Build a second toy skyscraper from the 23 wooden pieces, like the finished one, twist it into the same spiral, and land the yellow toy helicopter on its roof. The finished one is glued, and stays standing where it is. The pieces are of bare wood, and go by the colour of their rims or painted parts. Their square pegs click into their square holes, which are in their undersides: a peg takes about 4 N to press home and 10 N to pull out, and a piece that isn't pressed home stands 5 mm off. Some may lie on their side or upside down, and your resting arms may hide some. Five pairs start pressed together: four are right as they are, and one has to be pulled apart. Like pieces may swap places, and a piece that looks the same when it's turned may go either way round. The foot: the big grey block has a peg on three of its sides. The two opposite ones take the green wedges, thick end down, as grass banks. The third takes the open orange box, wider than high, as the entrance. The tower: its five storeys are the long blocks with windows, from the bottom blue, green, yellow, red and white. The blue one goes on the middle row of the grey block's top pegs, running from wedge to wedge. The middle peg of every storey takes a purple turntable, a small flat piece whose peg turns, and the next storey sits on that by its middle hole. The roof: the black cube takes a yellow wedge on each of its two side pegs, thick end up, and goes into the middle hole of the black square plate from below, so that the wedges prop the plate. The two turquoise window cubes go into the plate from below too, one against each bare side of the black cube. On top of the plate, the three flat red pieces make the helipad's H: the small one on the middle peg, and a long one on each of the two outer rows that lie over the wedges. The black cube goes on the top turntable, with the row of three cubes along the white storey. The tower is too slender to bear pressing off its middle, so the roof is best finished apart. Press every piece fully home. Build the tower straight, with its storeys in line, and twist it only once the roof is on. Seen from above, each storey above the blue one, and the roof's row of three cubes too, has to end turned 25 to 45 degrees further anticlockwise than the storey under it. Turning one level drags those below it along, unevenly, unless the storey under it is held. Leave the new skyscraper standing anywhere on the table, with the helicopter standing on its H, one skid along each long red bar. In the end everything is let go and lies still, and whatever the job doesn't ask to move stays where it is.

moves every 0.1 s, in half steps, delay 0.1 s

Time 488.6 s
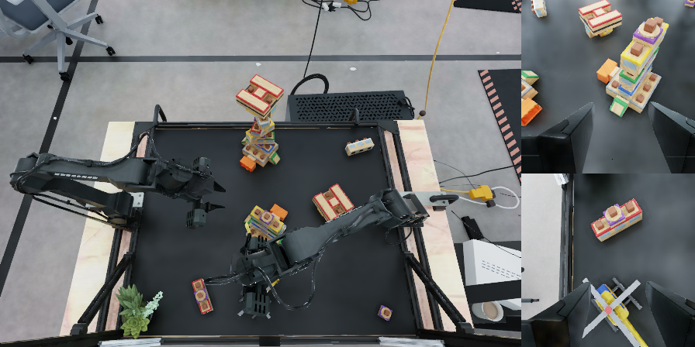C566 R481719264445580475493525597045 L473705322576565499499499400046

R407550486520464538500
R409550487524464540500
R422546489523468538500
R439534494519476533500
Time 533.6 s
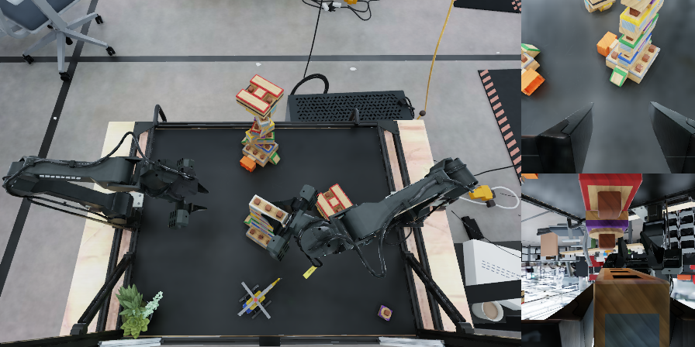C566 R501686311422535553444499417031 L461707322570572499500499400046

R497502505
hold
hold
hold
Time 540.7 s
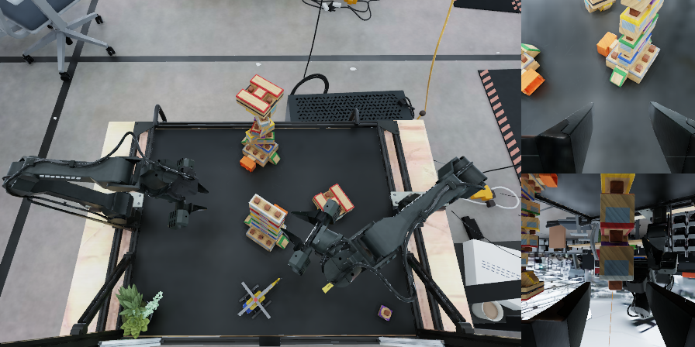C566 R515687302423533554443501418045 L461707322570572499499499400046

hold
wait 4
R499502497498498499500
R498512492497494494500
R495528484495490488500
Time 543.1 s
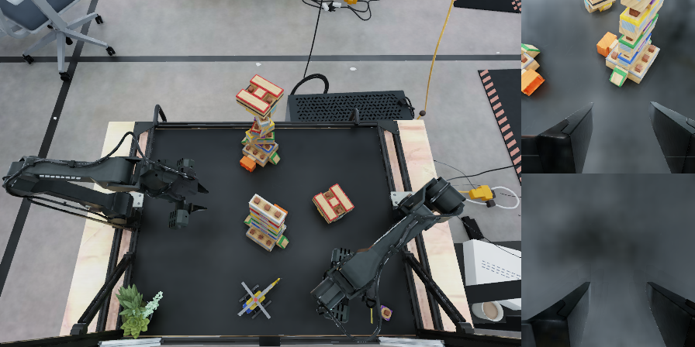C566 R558745263514598484472489405045 L461707322570572499499499400046

R594506465483510443500
R588498468485510444500
R577492471488510448500
R564486474489512453500
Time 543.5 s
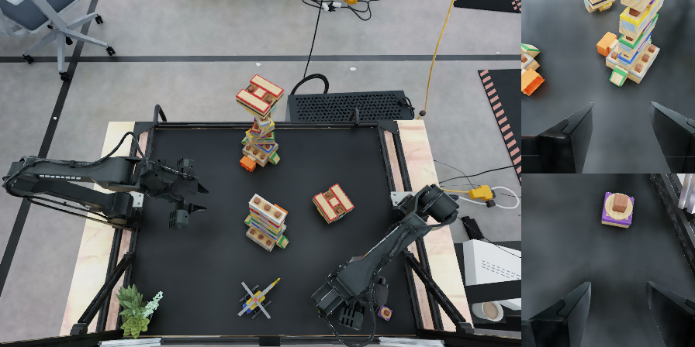C566 R576744256547584472462491408045 L461707322570572499499499400046

R553482474490512460500
R543484480492512464500
R532484483495508472500
R520488488497506480500
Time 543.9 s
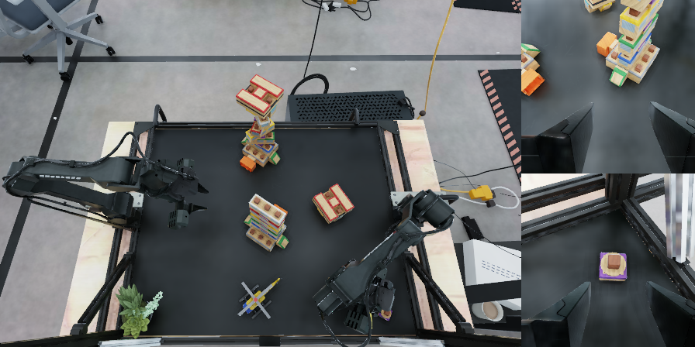C566 R585741252564568464453497412045 L461707322570572499499499400046

R512492491497504489500
R504498497
hold
hold
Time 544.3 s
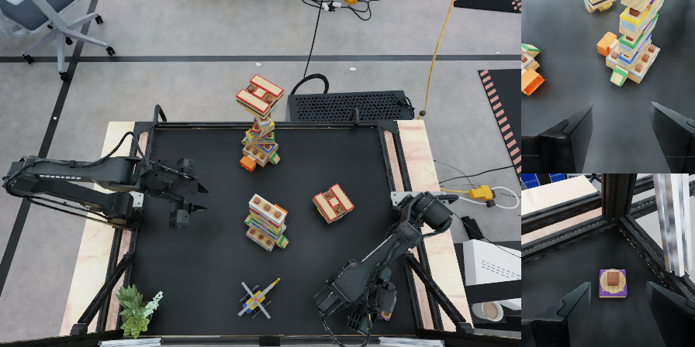C566 R586740251566565462451499413045 L461707322570572499499499400046

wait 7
R509522496
R517544489
R523550487
R517546489
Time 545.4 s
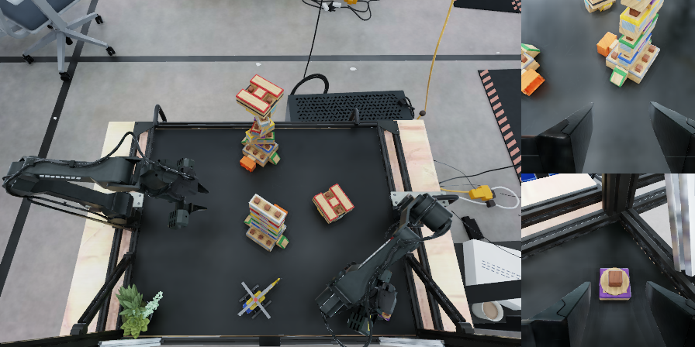C566 R589746249566565462451499413045 L461707322570572499499499400046

R513534493
R507520495
R505510498
R501506498
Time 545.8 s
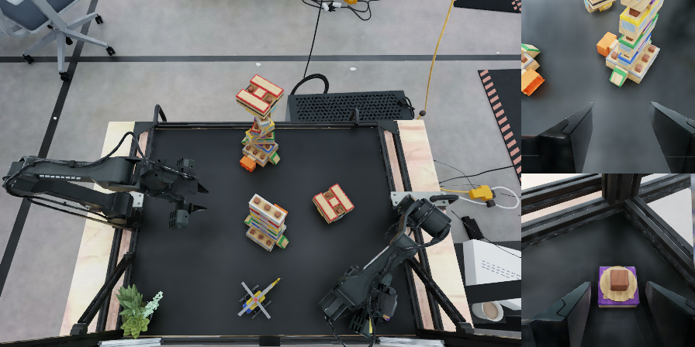C566 R591751248566565462451499413045 L461707322570572499499499400046

R501504498500500500460
R500500500500500500460
R500500500500500500468
R502502501500500500470
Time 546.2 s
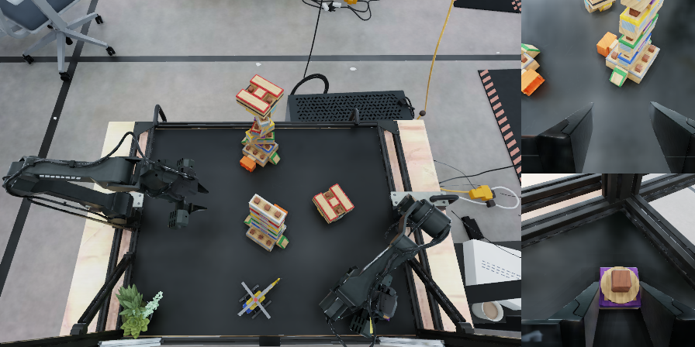C566 R591752248566565462451499413031 L461707322570572499499499400046

R500500500500500500470
R502500501500500500470
R500486500
R500474500
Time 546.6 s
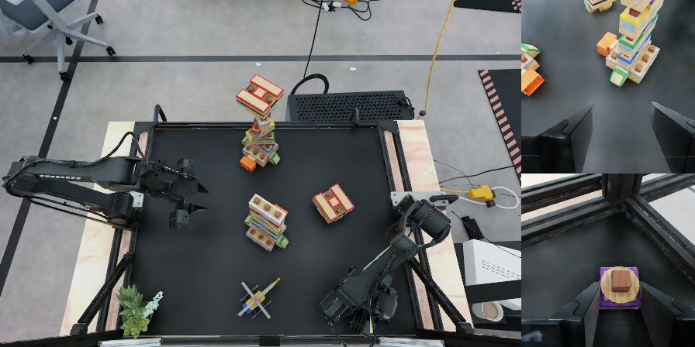C566 R591751248566565462451499413031 L461707322570572499499499400046

R500452500
R501434503
R499456502
R500484500
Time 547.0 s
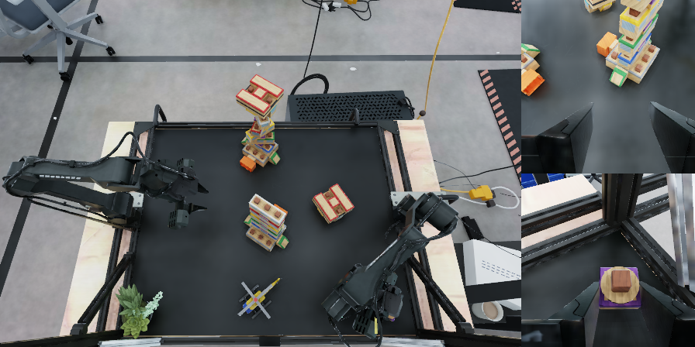C566 R592741249567564462451500413031 L461707322570572499499499400046

hold
hold
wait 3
R485492499502504501490
R443470496502520505490
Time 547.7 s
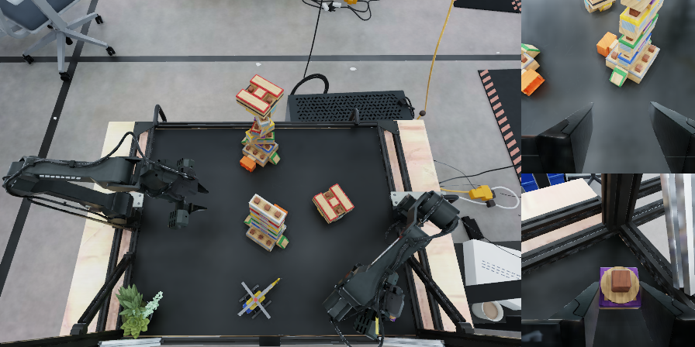C566 R591741248566565461450498413031 L461707322570572499499499400046

R391432500501542510490
R347396517500562512490
R323366545501576514490
R318342579500586516490
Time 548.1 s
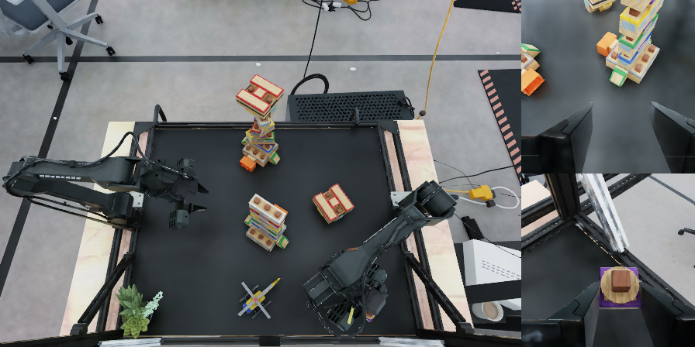C566 R562722251541570441421494438031 L461707322570572499499499400046

R332326611497592514490
R365322634495590513490
R403332641495584513490
R443358630494572511490
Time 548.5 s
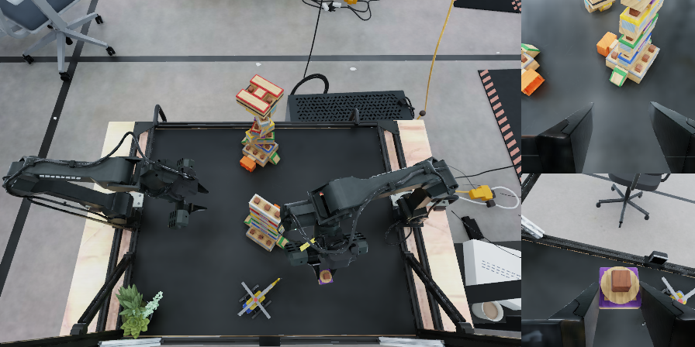C566 R532684279487570430401484502031 L461707322570572499499499400046

R470390605494556511490
R490434565495534504490
R497474526499514502490
R500496504
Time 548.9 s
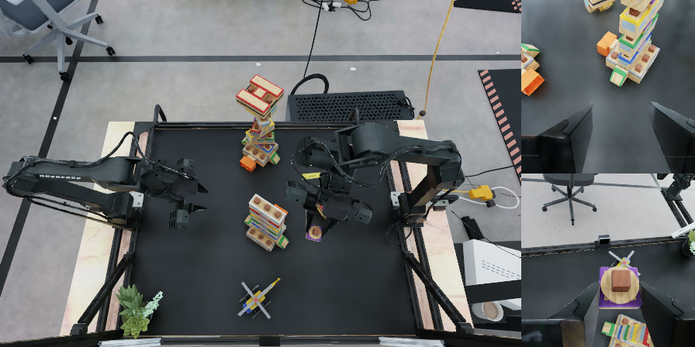C566 R529672290470568433405481524031 L461707322570572499499499400046

hold
hold
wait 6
R468508526496514495490
R401526585485542481490
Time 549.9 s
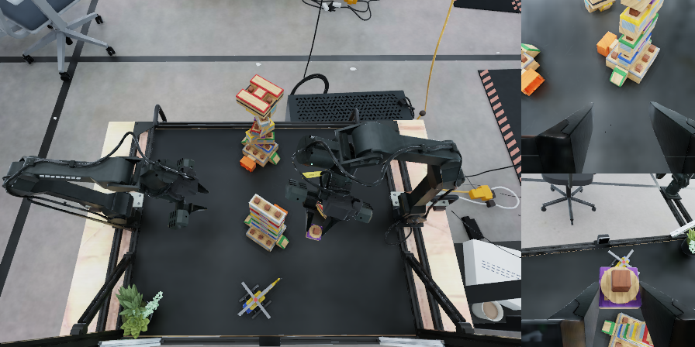C566 R528673291469567433405481525031 L461707322570572499499499400046

R354546646479564472490
R381546638480556478490
R447524569490528490490
R489504512
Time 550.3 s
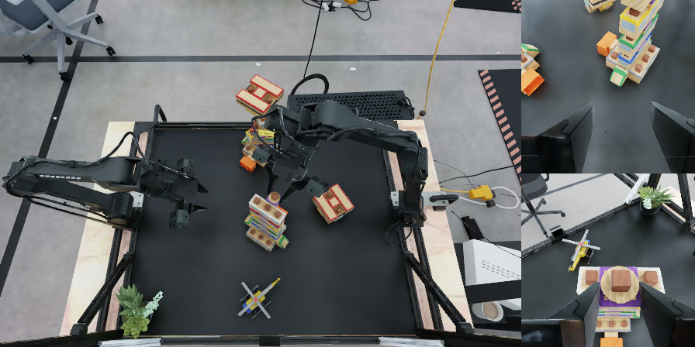C566 R506681315456566439419500558031 L461707322570572499499499400046

hold
hold
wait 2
R492504489
R485510481499498502490
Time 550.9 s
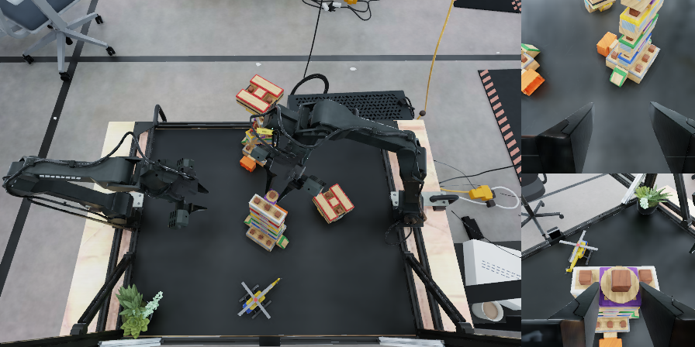C566 R506681314456565438418500558031 L461707322570572499499499400046

R486512476
R486510483
R490506490
R497508496
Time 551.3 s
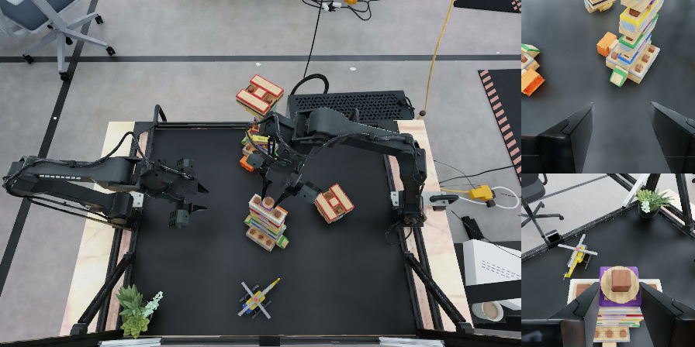C566 R503683310456565438418499557031 L461707322570572499499499400046

R498510499
R500510500
R499506502
R499508502
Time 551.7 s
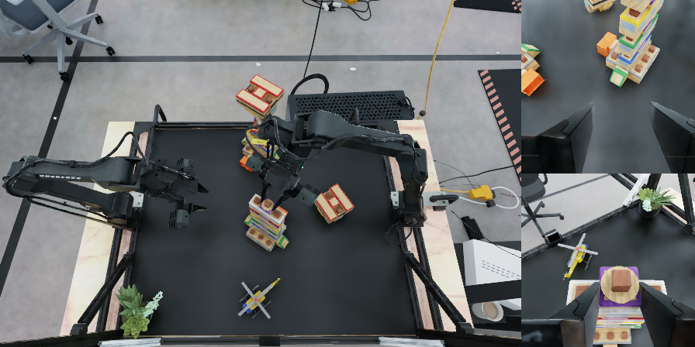C566 R503685309457565438418500557031 L461707322570572499499499400046

R497508501
R498506499
R499510502
R499508502
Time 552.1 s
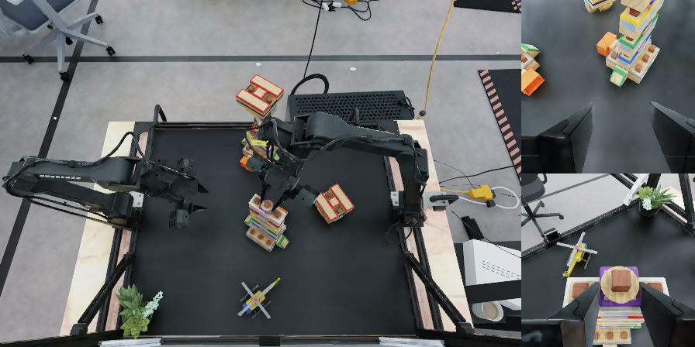C566 R503686310457565438418500557031 L461707322570572499499499400046

hold
hold
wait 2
R500504500
R499506502
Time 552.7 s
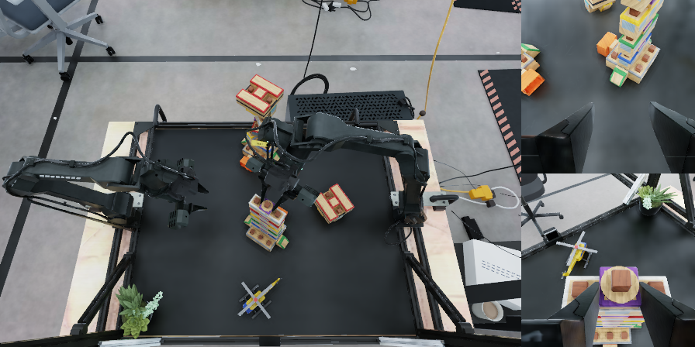C566 R503686310456565438418499557031 L461707322570572499499499400046

R500512500
R500514500
R502512501
R501508498
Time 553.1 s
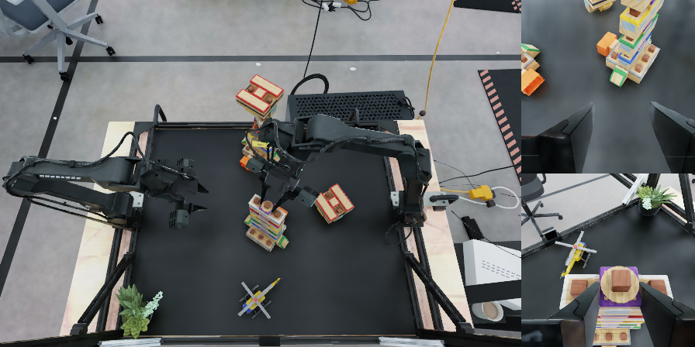C566 R503688310456565438418499557031 L461707322570572499499499400046

R500510500
R500510500
R500508500
R500508500
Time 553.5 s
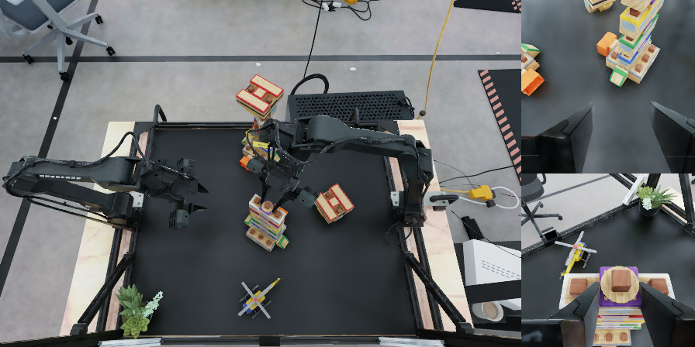C566 R503688310455564437418498557031 L461707322570572499499499400046

R500506500
R500504500
R500498500
R500498500
R500498500
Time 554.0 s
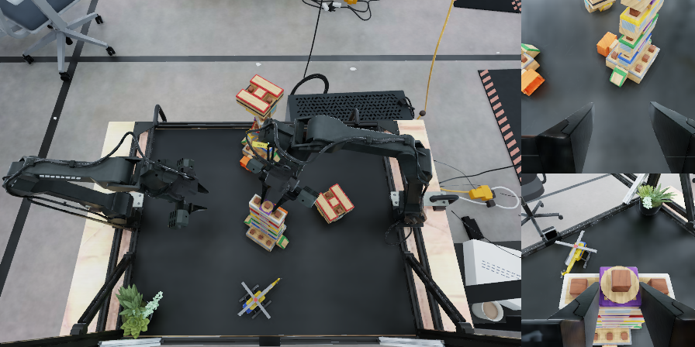C566 R503688310456565438418499557031 L461707322570572499499499400046

hold
hold
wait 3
R500500500498498499514
R500500500498500499506
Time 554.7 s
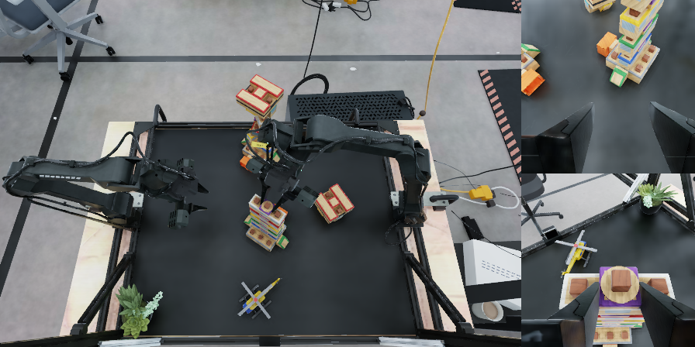C566 R503688310457565437418500557031 L461707322570572499499499400046

hold
hold
R502504501
hold
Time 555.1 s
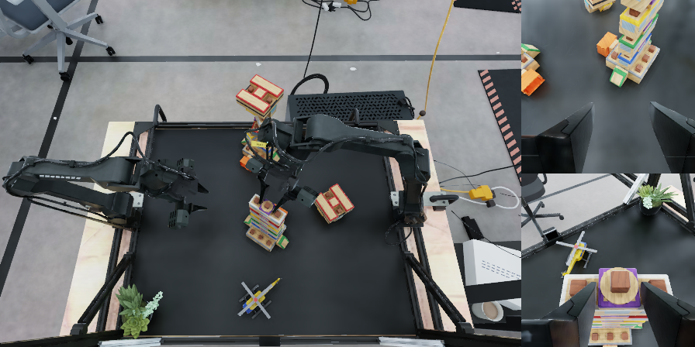C566 R503688310457565437418500557036 L461707322570572499499499400046

hold
R504494509
R512484516502500501500
R517478523
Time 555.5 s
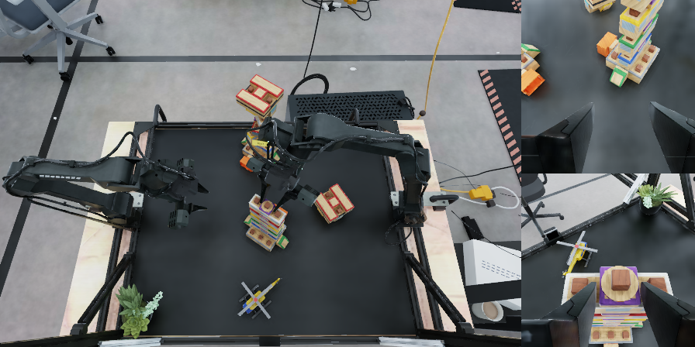C566 R504686311456565438418500557036 L461707322570572499499499400046

R518476526
R529500514501516503500
R540528501500532504500
R544544499498540504500
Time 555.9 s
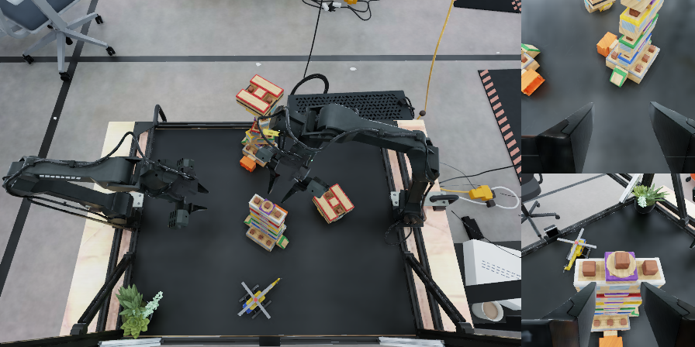C566 R510686314449565443424498566036 L461707322570572499499499400046

R544540499500538504500
R544540499500538504500
R545542497498540504500
R546542500497540505500
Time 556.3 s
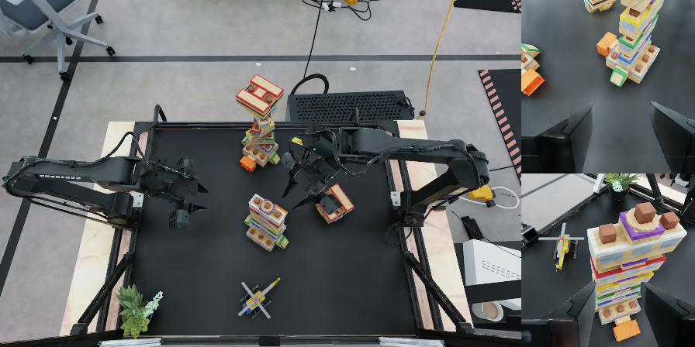C566 R519694314434563459445496583036 L461707322570572499499499400046

R547540498499540506500
R546542500500540504500
R546542500500540504500
R546540503500540504500
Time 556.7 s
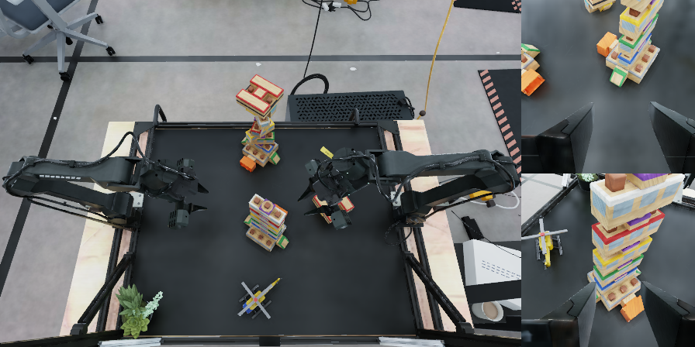C566 R529702313423560479470495595036 L461707322570572499499499400046

R547540501500538504500
R547540501499540506500
R547540501499540506500
R546540500499540506500
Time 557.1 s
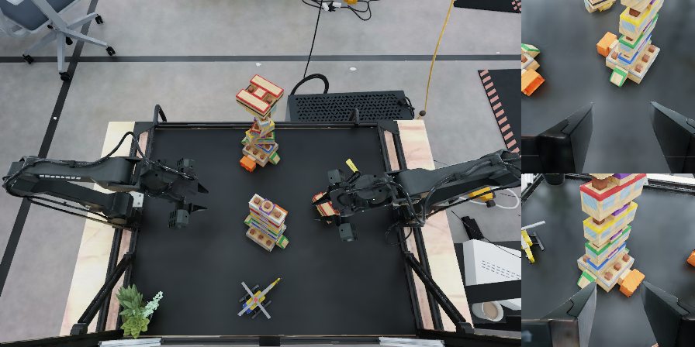C566 R539710313418557500496494600036 L461707322570572499499499400046

R546542503500540504500
R540540501500538504500
R536542501500538504500
R532544504498538504500
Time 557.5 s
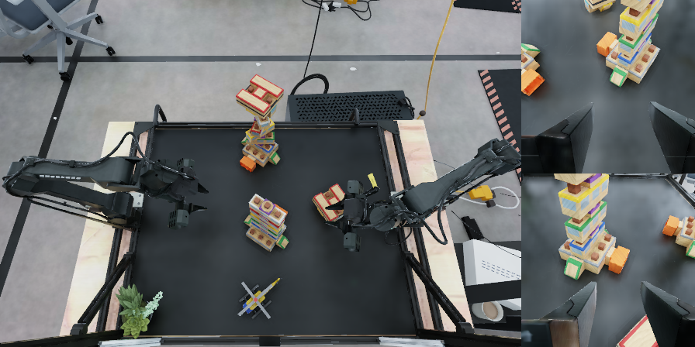C566 R547717313419555523523493597036 L461707322570572499499499400046

R532546504500536504500
R533546502500536504500
R533546502500536504500
R531544501499538506500
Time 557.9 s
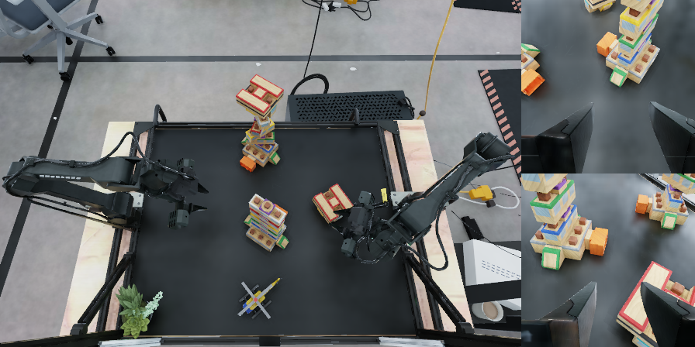C566 R554727313426552542547495588036 L461707322570572499499499400046

R531544501499538506500
R532542499499536506500
R532542499500536504500
R530540500500534504500
